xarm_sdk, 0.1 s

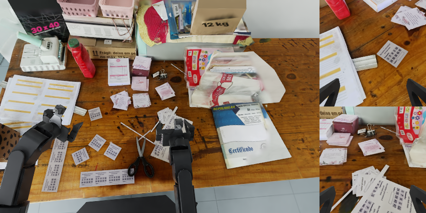R 434 -229 78, 92 0 -38, 0 -100 1, 99. L 478 172 73, 70 -37 -61, -55 -83 -12, 90. Camera 148 -87 821, 44 -12 -89, -9 -99 8
right.set_servo_cartesian([434.1, -229.1, 77.9, 178.5, -67.6, 1.3])
right.set_gripper_position(843)
left.set_servo_cartesian([478.1, 172.0, 73.2, -168.9, -51.5, -42.4])
left.set_gripper_position(762)

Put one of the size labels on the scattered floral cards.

right.set_servo_cartesian([435.1, -228.1, 79.9, 178.5, -67.6, 1.3])
left.set_servo_cartesian([490.5, 160.5, 65.7, -170.0, -46.5, -49.0])
left.set_gripper_position(723)
